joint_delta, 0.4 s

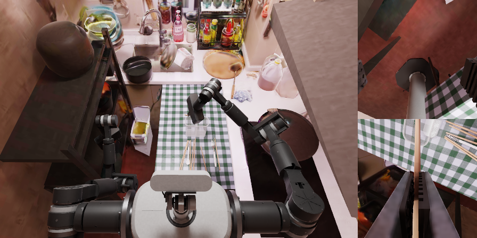R joints -21 87 42 -81 48 104 130, 569 -52 354, 30 20 -93, -91 -24 -35, 5. L joints -112 -103 92 -108 15 129 -38, 479 424 147, 1 0 -100, 65 -76 1, 80. Camera -132 1 1359, 56 1 -83, 0 -100 -1

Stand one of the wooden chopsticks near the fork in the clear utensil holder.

R475526698697551429527495
